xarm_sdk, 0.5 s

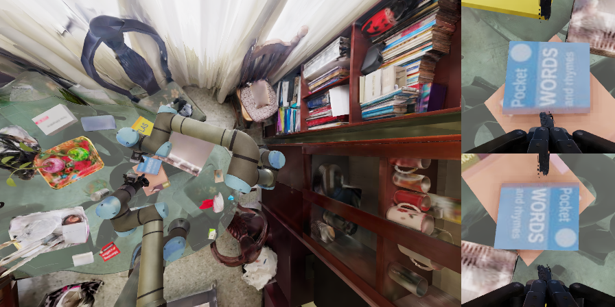R 526 196 79, -15 20 -97, 81 59 0, 0. L 436 319 77, 15 -19 -97, -81 -58 0, 0. Camera 367 -52 996, -17 -16 -97, -59 -77 23
right.set_servo_cartesian([526.4, 196.4, 78.8, -179.8, -14.5, 125.8])
right.set_gripper_position(0)
left.set_servo_cartesian([436.2, 318.6, 76.6, -179.7, -14.1, -54.3])
left.set_gripper_position(0)

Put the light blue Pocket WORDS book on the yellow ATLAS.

right.set_servo_cartesian([522.1, 198.4, 72.2, -179.7, -14.6, 125.8])
right.set_gripper_position(3)
left.set_servo_cartesian([430.8, 322.1, 71.3, -180.2, -14.7, -53.6])
left.set_gripper_position(3)
